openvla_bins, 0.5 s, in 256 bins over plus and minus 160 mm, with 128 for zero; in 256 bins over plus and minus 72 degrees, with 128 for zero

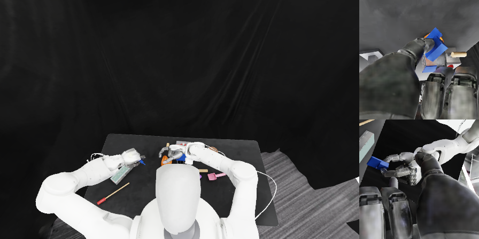R -100 245 1117, -79 58 -21, 49 38 -79, 49, tips -39 -64 204, -37 -124 202, -19 -75 100, -1 -79 94, 18 -86 82. L -250 266 1167, 21 36 91, 58 -80 18, 11, tips -40 84 194, -40 105 194, -27 76 99, -7 78 93, 13 87 85. Camera 1209, 0 -64 -77

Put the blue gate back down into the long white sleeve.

160 133 101 177 139 119 144 128 129 128 128 127 128 128 128 128 128 128 128 128 128 128 53 136 172 132 96 147 0 128 128 128 128 128 128 128 128 128 128 128 128 128 128 128
